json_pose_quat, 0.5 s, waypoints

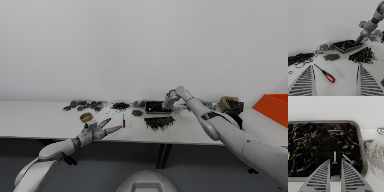R 731 -206 64, 50 -2 -87, -4 -100 0, 29. L 475 252 153, 78 -54 -31, -57 -82 1, 119. Base. Camera 49 25 671, 84 0 -54, 0 -100 0
{"right": {"position": [0.731, -0.206, 0.064], "rotation": [0.003, 0.966, -0.019, 0.257], "gripper": 0.029}, "left": {"position": [0.475, 0.252, 0.153], "rotation": [0.177, 0.773, -0.240, 0.560], "gripper": 0.119}, "base": [0.000, 0.000, 0.000]}

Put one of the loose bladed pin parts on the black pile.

{"right": {"position": [0.729, -0.200, 0.055], "rotation": [0.000, 0.967, -0.015, 0.254]}, "left": {"position": [0.475, 0.252, 0.152]}}
